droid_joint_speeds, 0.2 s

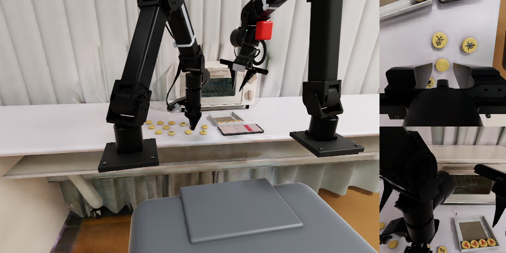R joints 15 99 73 -64 -17 -134, 282 -111 160, -11 27 -96, -52 -84 -17, 22. L joints -36 123 71 -37 -3 -114, 303 43 14, 0 1 -100, -99 16 1, 39. Camera -470 174 352, 91 -14 -40, -15 -99 0

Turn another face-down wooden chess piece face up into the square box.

[0.00, 0.00, 0.00, 0.00, 0.00, 0.00, 0.72, 0.01, 0.02, 0.02, 0.00, 0.02, 0.00, 0.75]
